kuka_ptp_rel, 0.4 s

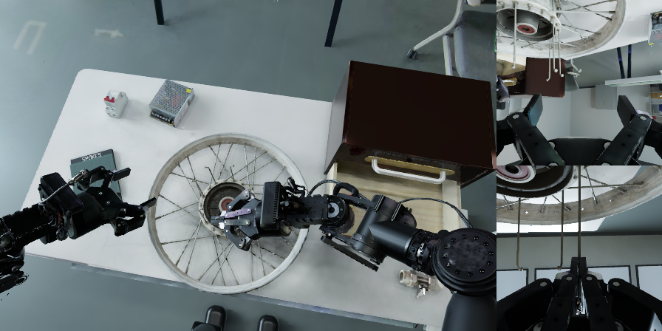R joints 79 -9 -26 70 -98 -14 28, 310 92 191, -9 85 -52, -100 -8 3, 3. L joints -48 82 4 -118 103 14 -2, 344 257 245, 68 -51 -53, 59 81 -1, 87. Camera 155 -5 950, 36 7 -93, 18 -98 0

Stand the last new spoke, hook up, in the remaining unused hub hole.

R: PTP_REL {A1 -1.89, A2 0.03, A3 -1.03, A4 0.40, A5 -2.67, A6 -3.02, A7 -2.69}
R: GRIP(0.0)
L: GRIP(87.3)
